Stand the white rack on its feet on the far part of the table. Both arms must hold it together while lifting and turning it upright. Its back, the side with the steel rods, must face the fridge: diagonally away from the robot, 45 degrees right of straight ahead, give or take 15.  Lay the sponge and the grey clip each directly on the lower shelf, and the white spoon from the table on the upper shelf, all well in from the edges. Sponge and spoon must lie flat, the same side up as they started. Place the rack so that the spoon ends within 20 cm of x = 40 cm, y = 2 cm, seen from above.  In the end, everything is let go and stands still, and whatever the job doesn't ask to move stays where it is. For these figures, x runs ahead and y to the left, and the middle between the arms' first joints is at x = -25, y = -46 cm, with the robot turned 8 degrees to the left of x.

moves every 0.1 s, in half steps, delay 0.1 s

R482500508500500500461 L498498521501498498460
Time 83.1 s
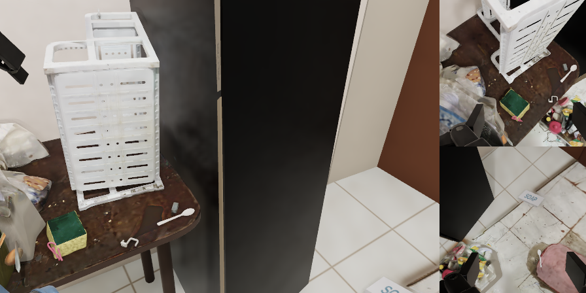C536 R612573349512588547598498479087 L409569393512587548597500476087

R462498514502500501461 L498498542504494495460
R418498531503500503462 L494494593506488490462
R387496542503500503477 L493492627510484487478
R357496553502500505492 L492492661511482483494
R348494558503500503500 L491490667512480481500
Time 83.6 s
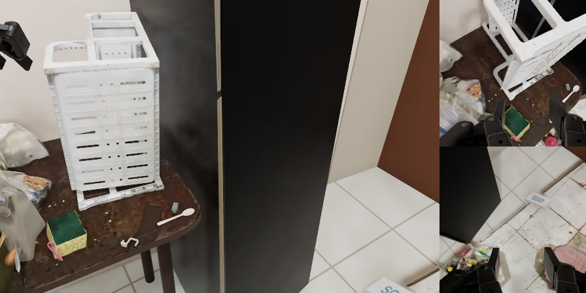C536 R596573355510587548598500478048 L408568410514584553598495483048

R343494560504500506500 L492490672511478479500
R343494560505500504500 L492490672510476476500
R343494560504500506500 L496492672510474470500
R343492560504498506500 L500494673508472464500
R342494562504498506500 L507500655503470456500
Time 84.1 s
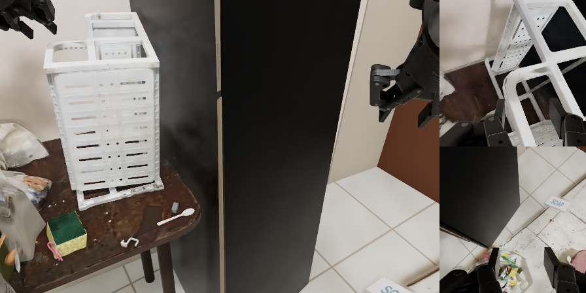C536 R561572368507586550598505478048 L406566448518576563597477500048

R345494561505498504500 L512504639498468452500
R342494562505498504500 L514506603494470452500
R342494562502496505500 L514506582493474458500
R342494562502494505500 L511504548493482469500
R344496563502494505500 L510504534496488479500
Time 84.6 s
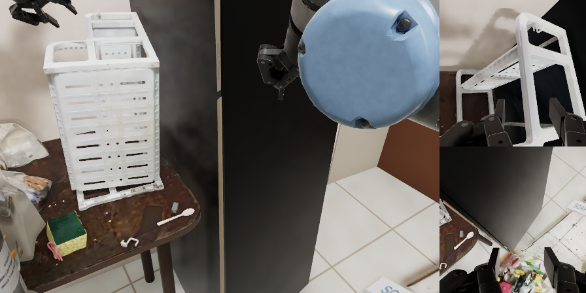C536 R526570382502585553598509481048 L408567474528569566581446522048

R345494566504492506500 L504500517498494490500
R346494568502490505500 L503500508
R354494569502484505500
R361498570500480504500
R365498574500472506500
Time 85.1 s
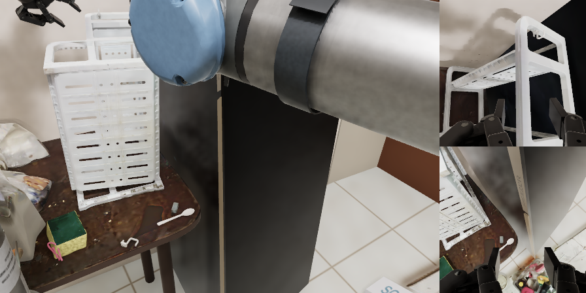C536 R492569397494584554599513489048 L409568477530569566577441526048

R362496581499468508500
R364496589498464510500
R361496594498464510500
R364496597501464507500
R366496598507466505500
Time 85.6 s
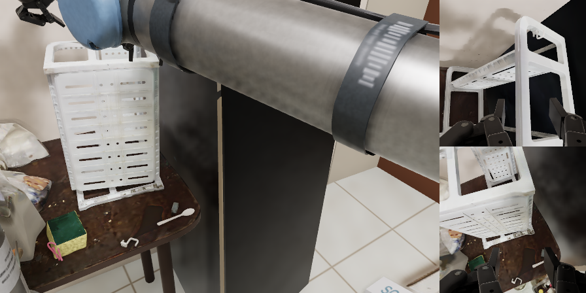C536 R461568416475583549597520515048 L409568477530569566577441526048

R383494590513474499500
R395496582515482495500
R418494568518492488500
R430496560520498484500
R453498541519502486500
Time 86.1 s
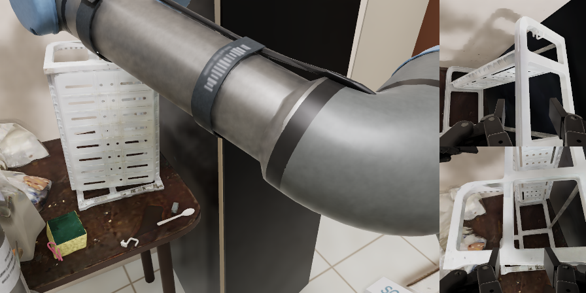C536 R437567435470579553594515532048 L409568477530569566577441526048

R465500531515502489500
R484502513507500494500
R491500507
hold
hold
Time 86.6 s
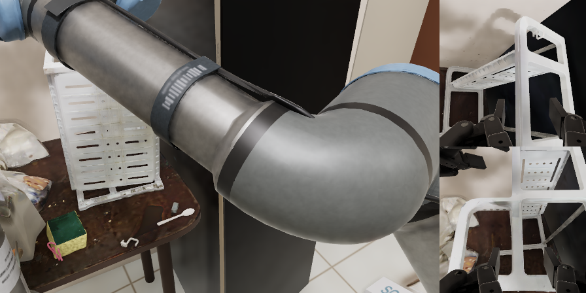C536 R431566440475576560595506532048 L409568477530569566577441526048

hold
hold
R497512507 L504510510
R491522516 L508522518
R485540531 L516540535501502498500
R479552539 L521552543
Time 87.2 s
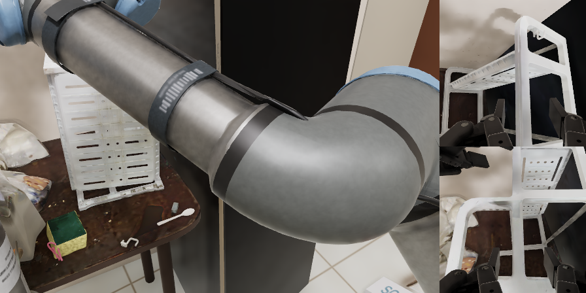C536 R430569441475576560595506532048 L410570479530568566577441526048

R481556542 L526556547
R482552538 L523552544
R487540531 L517538537
R489534528 L514532530
R494518515 L506516516
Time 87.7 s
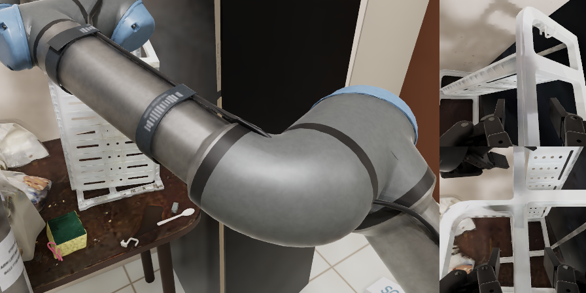C536 R427580449475576560595506532048 L415580489531568566576441525048

R497508507 L502508505
R500500500500502500460 L499500502500500500460
R500498500499502502460 L499500502500500500460
R500500500500500500460 L500500500500500500460
R498502499500500500469 L500502500500500500470
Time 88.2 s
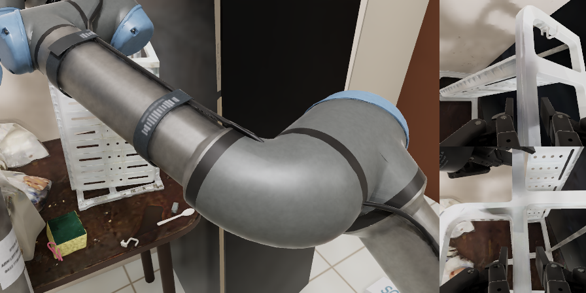C536 R426582451475576560595506531031 L416582490531568566576441525030

R500500500500500500483 L501502498500500500478
R500500500500500500483 L501502498500500500478
R500500500500500500483 L501502498500500500478
R498494495 L500494496
R497490492 L498488490
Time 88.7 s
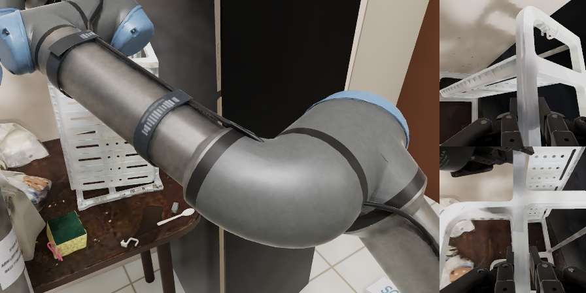C536 R426582451475576560595506532018 L415582490531568567577441525022

R498484484501500503490 L499478482499502502490
R500476478 L499468476
R504472469505500504490 L505462467504504502490
R504470465506500502490 L505456463506504502490
R511476459507500503490 L509458456507506503490
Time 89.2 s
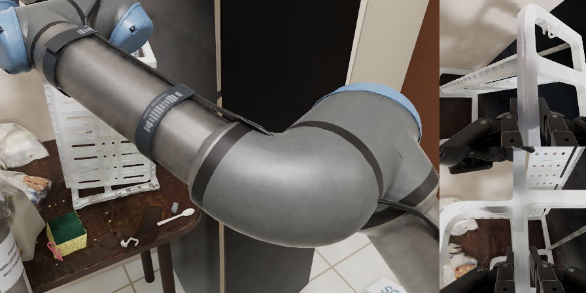C536 R426579446474576560594507532018 L415577486531568566577441524022

R511478457506500502490 L511458453509504504490
R518482451507500505490 L518460447509506504490
R518480451507500505490 L519456445508506506490
R522482446508500506490 L523454440508508506490
R522482446507498503490 L522456437510506506490
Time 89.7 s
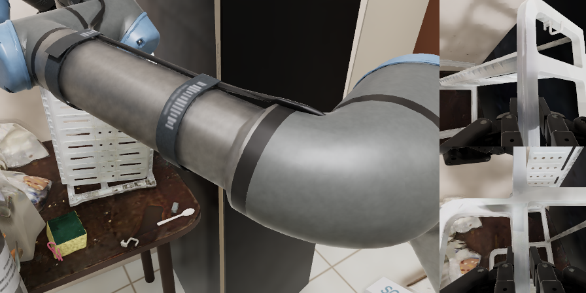C536 R429576436472572563594508533018 L419569475532565569580443517022

R523488445509498504490 L525458435510506506490
R523490445508498506490 L525458435512508507490
R522496446508500506490 L526462433511508509490
R522498446508500506490 L526462431511508509490
R523504451509498504490 L526468433511508509490
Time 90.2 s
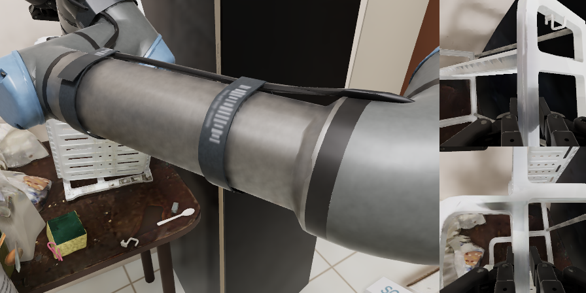C536 R433575423469567567593509535018 L424561460532562572584446508022

R524508452511498505490 L528472432511510509490
R521516455511498505490 L529480434512510512490
R519518458511498505490 L527482435512508512490
R519526465511498505490 L527490440512508512490
R517530468511498505490 L526494442512508512490
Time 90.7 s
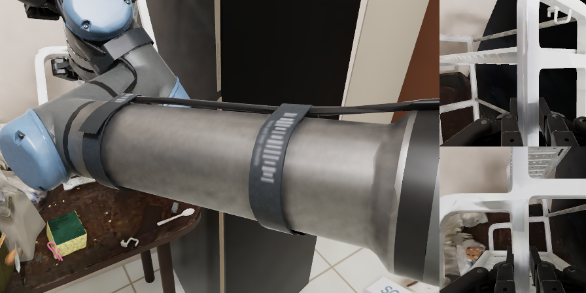C536 R437578414466561571592509537018 L429557447532559574588452499022

R515538474510498506490 L527504446512508514490
R513544479511498505490 L523510449512508514490
R510552487511498505490 L522518453512506514490
R508556490511498505490 L520524456512506514490
R506564500511498505490 L520534463512506514490
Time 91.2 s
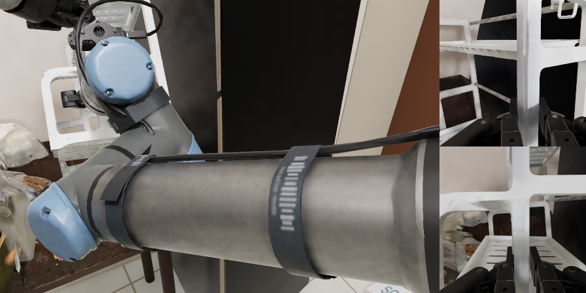C536 R441589408462553575591509540018 L434559435531555578592463490022

R503566503511498505490 L518540466512506514490
R502572512512500503490 L515546474512506514490
R500574515511500505490 L514550478511506515490
R498578521512498503490 L511558483509506515490
R498580525509498504490 L511560485509504515490
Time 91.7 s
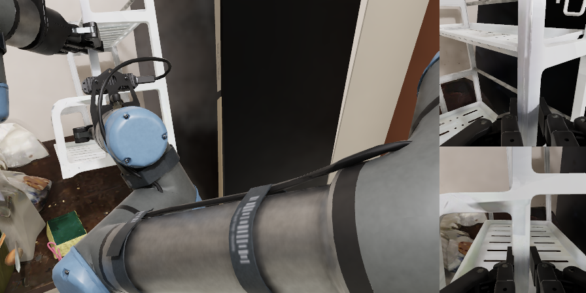C536 R441605409459545579590508542018 L437570429528551581595474483022

R496582531510498502490 L510564491510502513490
R494584534509500504490 L508568497510502513490
R493584538510500502490 L506572502510502513490
R490582539509500504490 L503570503507502514490
R492578540508498501490 L502570505508502512490
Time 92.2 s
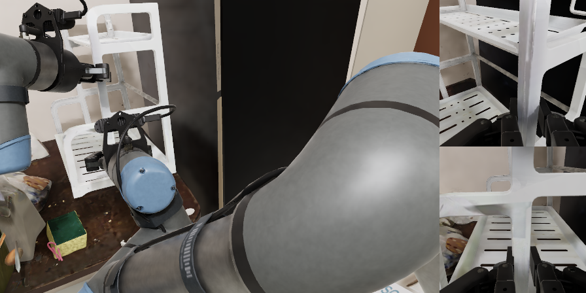C536 R439623416457538582589507544018 L439585427524548584597485480022

R489576541507498503490 L501568507508502512490
R491572542507498503490 L502566512509502510490
R489568541507500503490 L501564513506500511490
R490562539508500501490 L499558513505500509490
R489558537506500500490 L497554512505500509490
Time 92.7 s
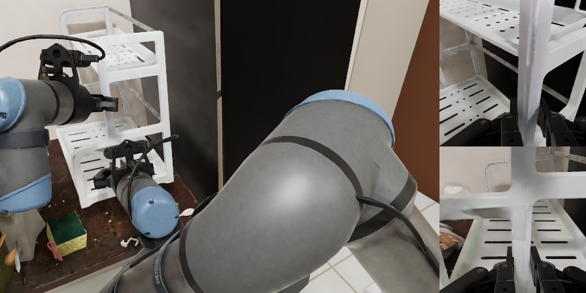C536 R437640424455533583589506546018 L439600430521546586598495479022

R490550535 L498548510504502506490
R491546531504500502490 L498544510504500506490
R494536526 L499536508504500506490
R495530522504500502490 L499530508
R498520516 L500520506
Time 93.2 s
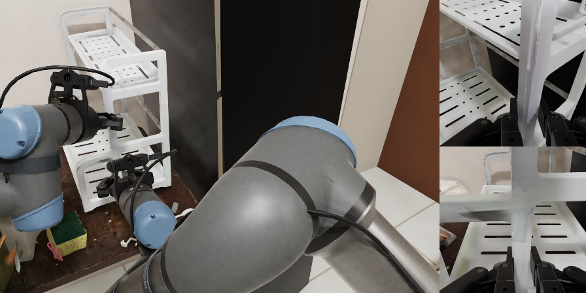C536 R434650431454529584588505547018 L438611432518544588598501479022

R498512514 L500512504
R500504506 L499504502
R500500504 L500500500
hold
hold
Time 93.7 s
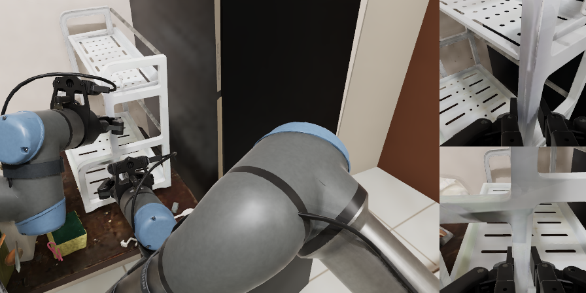C536 R434653432454529584588504547018 L438613433518544588598501479022

hold
R502502501500502500490 L502504501500502500490
R502506501498504499490 L502506501498504499490
R504510502498506499490 L501510503498506499490
R502510501496506498490 L499510502496506498490
R502506501 L499506502
hold
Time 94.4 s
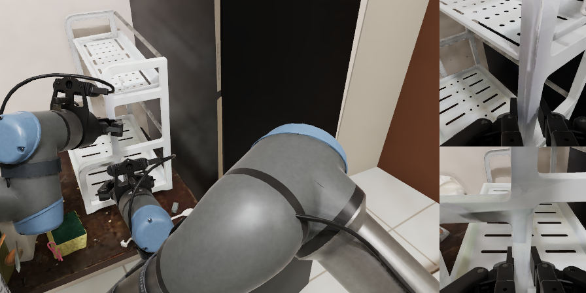C536 R434655432457530585589504544018 L438615433521546586597500476022

R500498500500502500530 L502498501500500500526
R500498500500502500530 L502498501502500501526
R500498500500502500530 L502498501502500501526
R499496502499500502520 L500498500502500501516
R499496502502500501508
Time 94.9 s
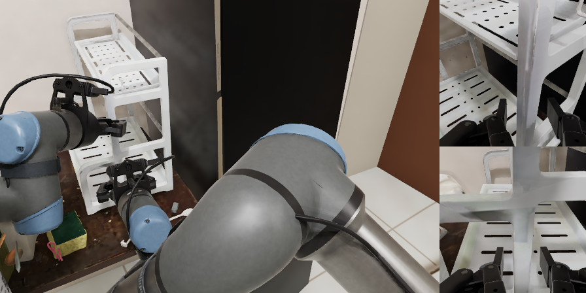C536 R434655432458531585590504543044 L438615433521545587597500476046

hold
hold
R501504498
R501504498
R501504498
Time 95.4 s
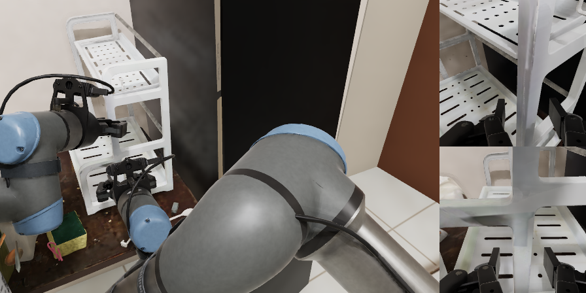C536 R434654432457530585590504543048 L438615433521545586597500476047

hold
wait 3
R509494484 L496494488
R516488468 L493488475
R527478444 L488478456
R531470435 L485472448
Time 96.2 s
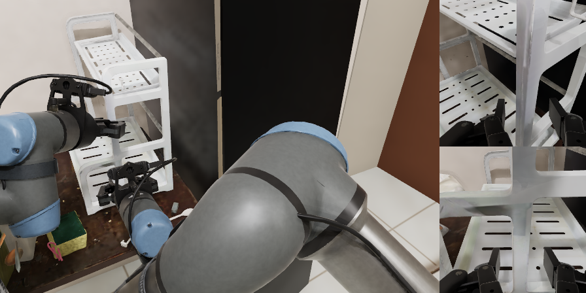C536 R436654429458530585590504543048 L437614430521545587597501476047

R545468423497494503500 L486474444496500498500
R553466420492490503500 L490480446494498500500
R569466416485488500500 L507506453482492501500
R580466416482492497500 L519526458475486503500
R601466412474496489500 L542556472467482501492
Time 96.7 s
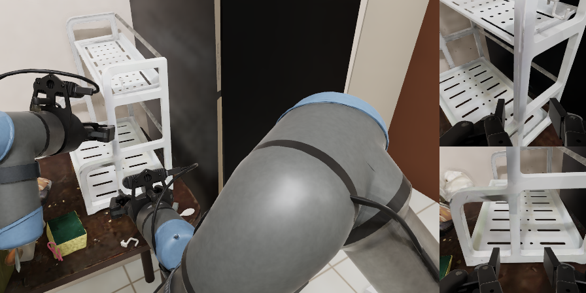C536 R448648411453535581588506548048 L436611419519551584598499478047

R616466409469498487500 L553572483467480501492
R628464406465502481500 L566590493468478500492
R634464406463504480500 L570598499470478500500
R638464408463504478500 L575604503470478499500
R638464408462504478500 L578608506470478500500
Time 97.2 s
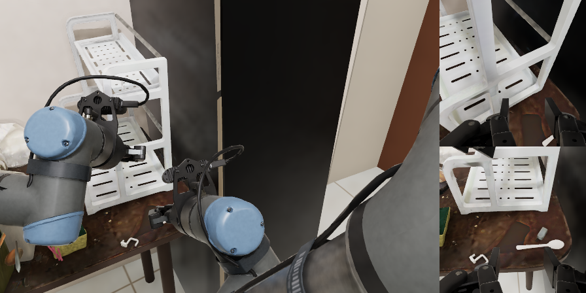C536 R472642392459558570588507546048 L447626415507569572600497493039

R637464410464504477500 L573604506474480500500
R635462409464504477500 L569596507476480501500
R625464418467502480500 L558584507480484500500
R611468425471502481500 L554574505482486501500
R589474442476502484500 L542560504486490503500
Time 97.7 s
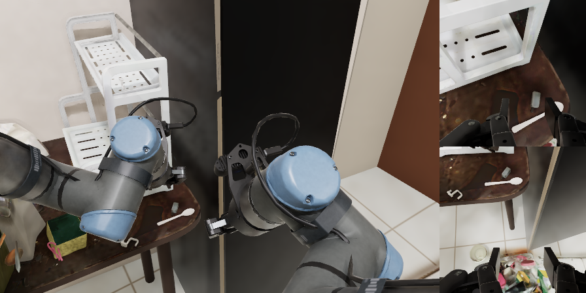C536 R505634370474583549590503543048 L464650417496582556599497511039

R575478449482502486500 L537550505487490501500
R553482466487500490500 L526536504491492501500
R537486474492500494500 L521528502493494501500
R518492488 L508514501
R506494496 L504508502
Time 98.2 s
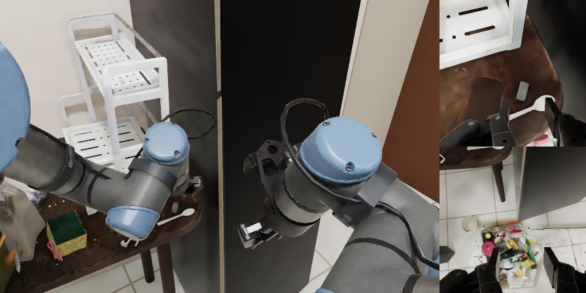C536 R519630361482591538591500542048 L471658417492586550599500517039

R500498500
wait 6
L496516509500506500500
L492530518500512500500
L490552530500516500500
L491560533500514500500
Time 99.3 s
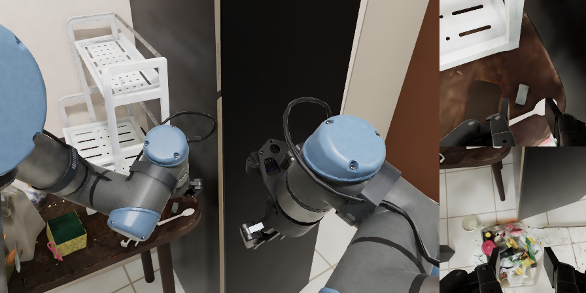C536 R519630360482591538591500542048 L471662420494587550599500513039

L494558530500508500500
L496546524
L498524514
L498512506
L500500500500500500461
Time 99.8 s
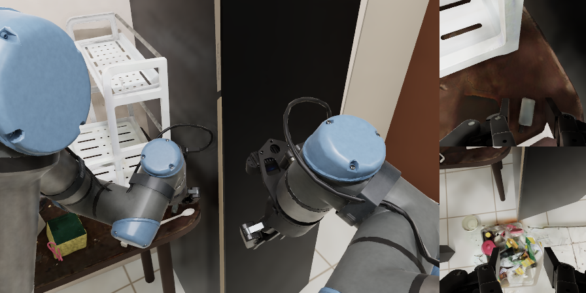C536 R519630360482591538591500542048 L469672425496587550600500508039

L500498500500500500461
L500500500500500500463
L500500500500500500479
L500498500500500500488
L500500500500500500488
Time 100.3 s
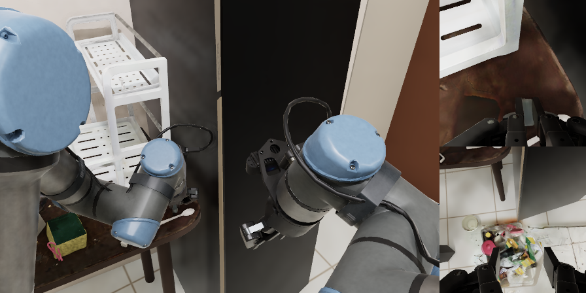C536 R519630360482591538591500542048 L469672425496587550600500508012

L500500500500500500488
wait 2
L498482499
L496462498500502500490
L482438492499510502490
L468428484498520504490
L447420476498528504490
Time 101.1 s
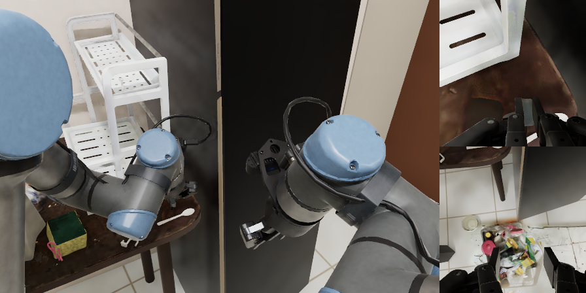C536 R519630361482591538591500542048 L468665424498587550600500504012

L440418473498532504490
L428414470499536502490
L422410468499542502490
L413406468499546497490
L410406471497548497490
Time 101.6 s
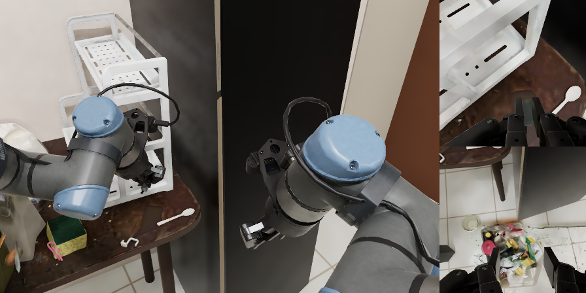C536 R519630361482591538591500542048 L453646418510587548597502477012

L408410481495546496490
L409414490495546496490
L409426516500544496490
L407436535504544495490
L420464568511544494490
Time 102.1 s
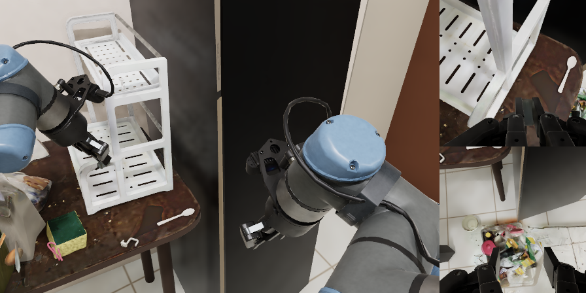C536 R519630361482591538591500542048 L433627417529588539583498444012

L428486589516544492490
L454526600518546488490
L468546597514546486490
L487570588508548486490
L493578579505548487490
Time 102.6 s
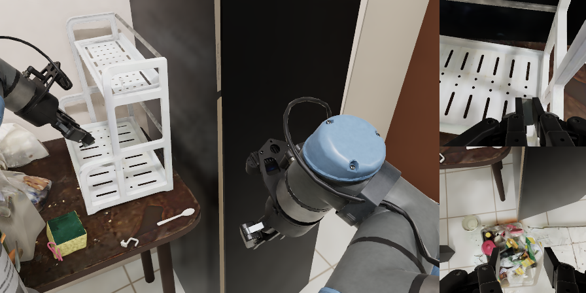C536 R519630361482591538591500542048 L420629436549580534558500418012

L502584568502546490490
L505580561500544494490
L508576553500538500490
L510574550501536503490
L509570545501530509490
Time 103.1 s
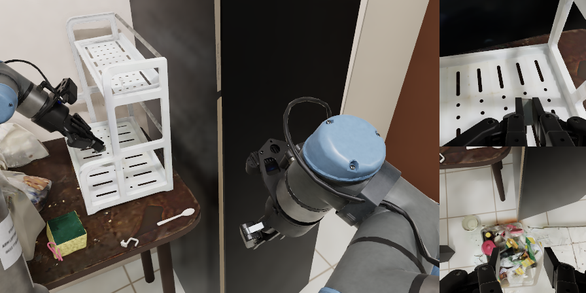C536 R519630361482591538591500542048 L421646451562577517527499404012

L510566543500528515490
L512560540499520523490
L511554537502516527490
L509546530501508529490
L507542525502506527490
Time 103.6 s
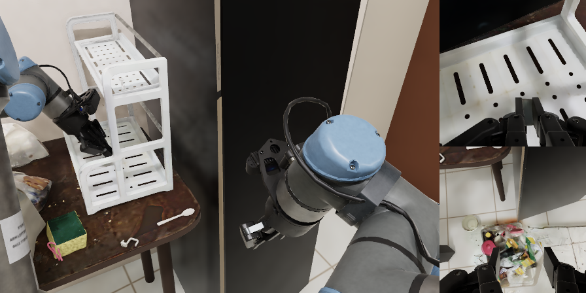C536 R519630361482591538591500542048 L423659460552585507510503401012

L505536513499502517490
L502534505500500506490
L500522500
L501512498
L499504497500500500518
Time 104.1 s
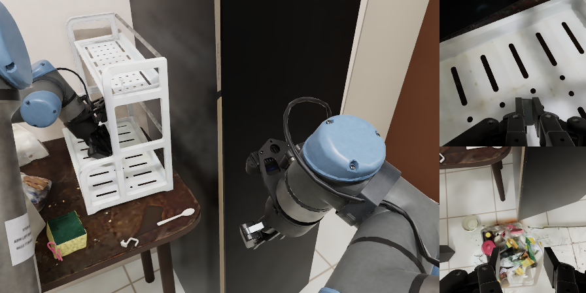C536 R519630361482591538591500542048 L423666463543590507508504400012

L499502497500500500518
L499502497500500500518
L500500500500500500508
hold
hold
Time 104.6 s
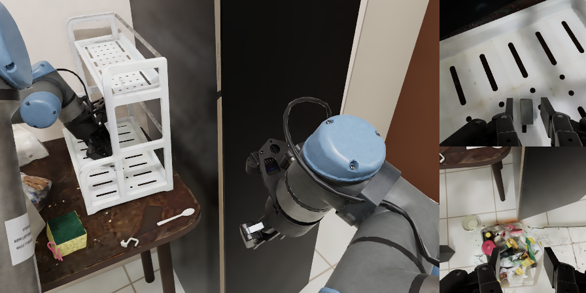C536 R519630361482591538591500542048 L423666463543590507508504400030

L494486498
L491472496
L474462474503504503500
L460466455505510504500
L447472428504508510500
L444474421504504517500
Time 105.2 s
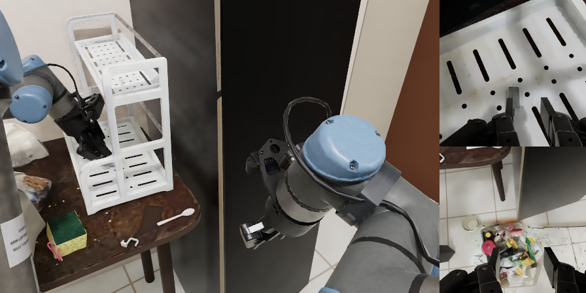C536 R519630361482591538591500542048 L418661457542591507505505400030

L444474405500496526500
L440474399498494532500
L443476386494482536500
L448478379492472540500
L473480372494452536493
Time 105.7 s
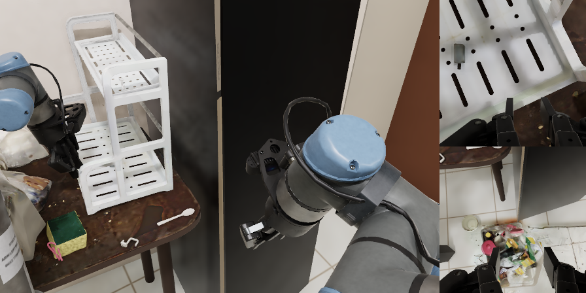C536 R519630361482591538591500542048 L406655434521598507509505401030

L493482371497440533493
L529486378501428524494
L551488387505424519500
L589494416508434508500
L610500437511448500500
